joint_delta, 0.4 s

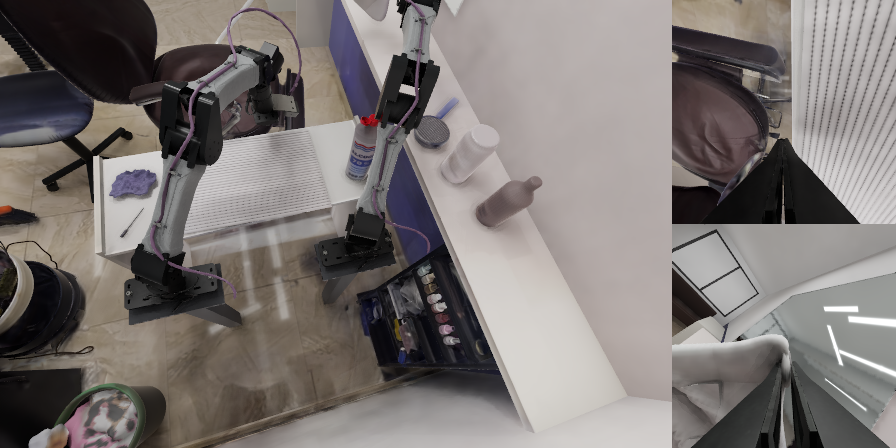R joints -26 137 137 30 -16 -48, 618 -476 509, 87 -11 48, -47 -48 74, 9. L joints -34 147 130 -63 -2 55, 450 -66 49, 18 -7 -98, -98 -3 -18, 0. Camera -209 -23 780, 35 -21 -91, -25 -96 13

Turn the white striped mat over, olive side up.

R501500504501501499491 L500496493503500500500
